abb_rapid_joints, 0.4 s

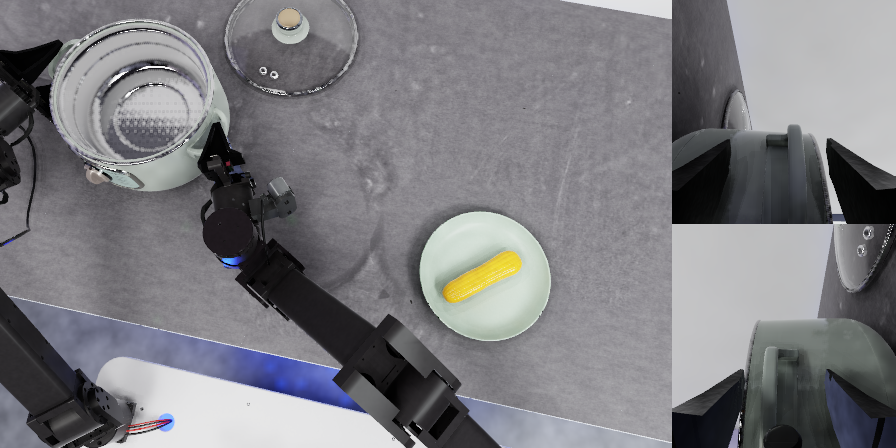R joints 60 151 107 44 35 90, 423 233 107, 91 42 -2, -1 -2 -100, 51. L joints 38 137 77 59 69 -90, 501 502 107, 86 -50 -1, 1 1 100, 59. Camera 141 3 806, 26 5 -96, 20 -98 0
T_ROB_R: MoveAbsJ [60.3,151.4,106.7,43.7,35.5,89.9], vmax, fine, tool0;
T_ROB_R: g_MoveTo 51.1;
T_ROB_L: MoveAbsJ [38.4,136.6,76.7,59.2,69.2,-90.5], vmax, fine, tool0;
T_ROB_L: g_MoveTo 59.2;

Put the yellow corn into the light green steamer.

T_ROB_R: MoveAbsJ [60.3,147.8,102.1,44.6,35.1,89.8], vmax, fine, tool0;
T_ROB_R: g_MoveTo 52.0;
T_ROB_L: MoveAbsJ [39.7,133.1,73.9,57.4,68.3,-89.0], vmax, fine, tool0;
T_ROB_L: g_MoveTo 60.0;
